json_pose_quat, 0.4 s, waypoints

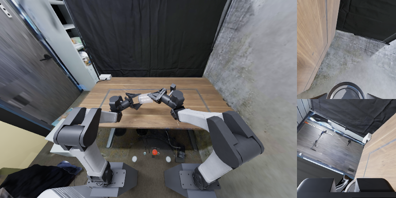R 420 23 237, 66 75 6, 35 -23 -91, 4. L 431 82 191, 67 -74 -5, 30 22 93, 73. Camera 4 15 642, 69 2 -73, 2 -100 -1
{"right": {"position": [0.420, 0.023, 0.237], "rotation": [0.611, -0.679, 0.100, -0.394], "gripper": 0.004}, "left": {"position": [0.431, 0.082, 0.191], "rotation": [0.679, 0.613, 0.385, 0.123], "gripper": 0.073}}

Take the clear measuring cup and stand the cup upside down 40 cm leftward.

{"right": {"position": [0.420, 0.023, 0.238], "rotation": [0.611, -0.678, 0.102, -0.396], "gripper": 0.001}, "left": {"rotation": [0.678, 0.614, 0.384, 0.123], "gripper": 0.054}}
